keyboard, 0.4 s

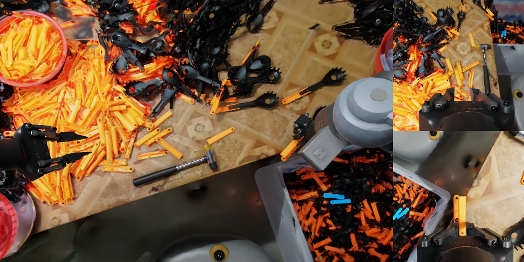R 241 696 95, 0 100 1, -72 -1 70, 12. L -217 564 67, 54 82 19, 33 0 -94, 29. Camera 736, 0 99 17, 100 0 0

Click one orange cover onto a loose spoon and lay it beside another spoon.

R> d5 f14 s3 x12
